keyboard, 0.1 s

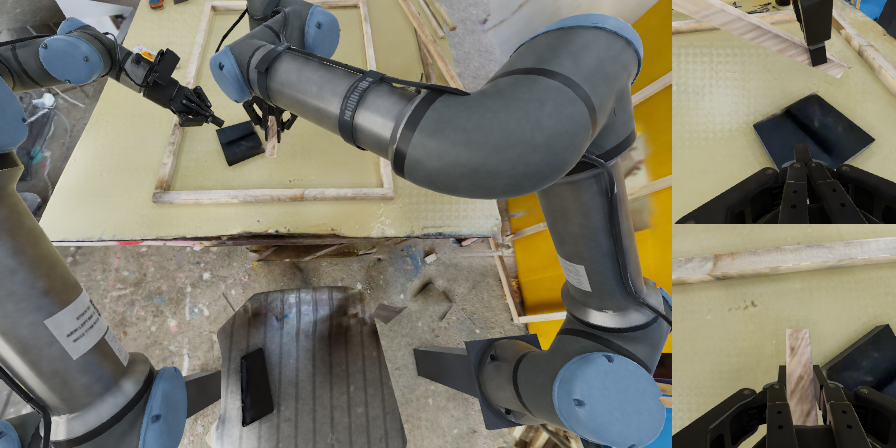R -133 598 484, -9 95 -31, -99 -7 8, 25. L -284 613 536, 77 62 -13, -11 -6 -99, 0. Camera 648, 5 93 38, 100 -5 0

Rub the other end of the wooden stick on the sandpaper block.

R> d3 f3 s2 k4 e1 x25
